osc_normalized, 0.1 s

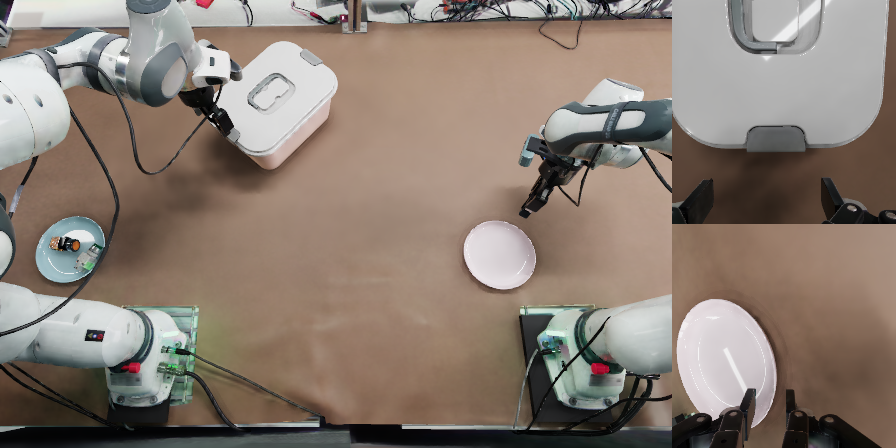R 314 -431 77, -41 22 -88, 75 -46 -47, 26. L 488 348 216, -1 1 -100, -66 -75 0, 84. Camera -46 37 1051, 32 2 -95, 0 -100 -2

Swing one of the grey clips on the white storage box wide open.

[-0.002, 0.000, -0.005, 0.000, 0.000, 0.000, 0.38, 0.000, 0.000, 0.000, 0.003, 0.001, 0.004, -1.00]
